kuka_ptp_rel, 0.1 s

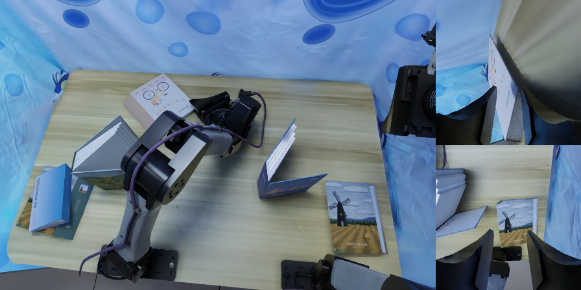R joints -12 85 110 -88 -5 -10, 270 -280 307, 47 -2 -88, -2 -100 1, 42. L joints -33 129 67 18 -62 47, 451 127 26, 77 55 -32, -24 -22 -95, 31. Camera 53 0 723, 36 7 -93, 8 -100 -4

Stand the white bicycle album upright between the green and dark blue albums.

R: GRIP(42.5)
L: PTP_REL {A1 0.09, A2 0.43, A3 1.22, A4 -1.90, A5 -0.42, A6 -1.04}
L: GRIP(32.0)
